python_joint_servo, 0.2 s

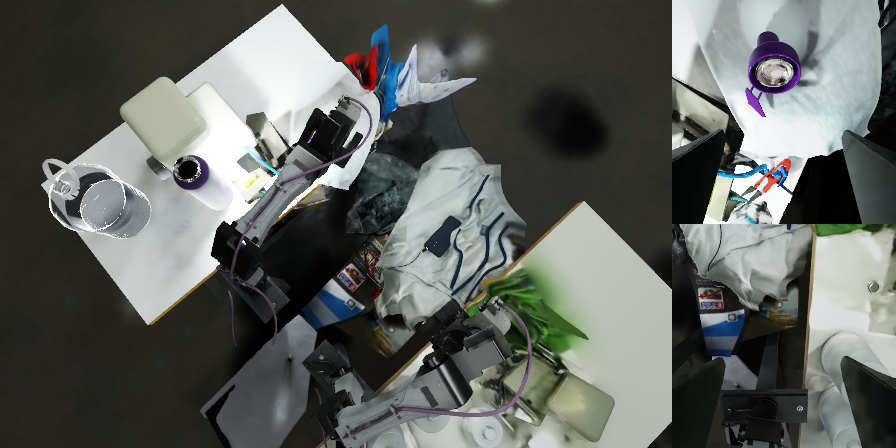R joints -12 85 111 -87 -5 -10, 275 -237 310, 49 -1 -87, 0 -100 1, 87. L joints 11 98 88 -41 -14 2, 418 309 189, 56 35 -75, 31 -93 -21, 87. Camera 153 -1 1256, 12 12 -99, 72 -69 0
right.servo_j([-0.204, 1.482, 1.936, -1.515, -0.090, -0.181])
right.gripper.move(0.087)
left.servo_j([0.184, 1.714, 1.543, -0.715, -0.246, 0.027])
left.gripper.move(0.087)

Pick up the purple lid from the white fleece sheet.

left.servo_j([0.191, 1.808, 1.534, -0.621, -0.329, -0.006])
